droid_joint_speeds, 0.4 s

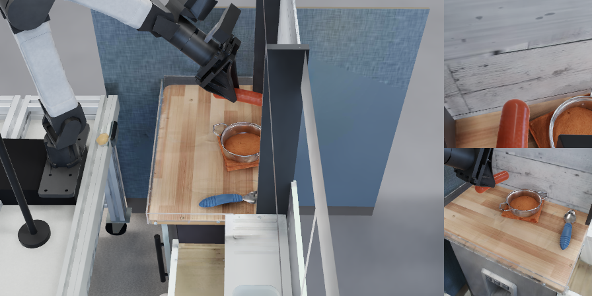R joints 32 85 46 -7 37 31, 342 115 72, 79 -22 -58, -25 -97 3, 22. Camera 329 -830 881, -1 70 -72, 100 1 0

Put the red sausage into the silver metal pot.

[0.00, 0.00, 0.00, 0.00, 0.00, 0.00, 0.90]
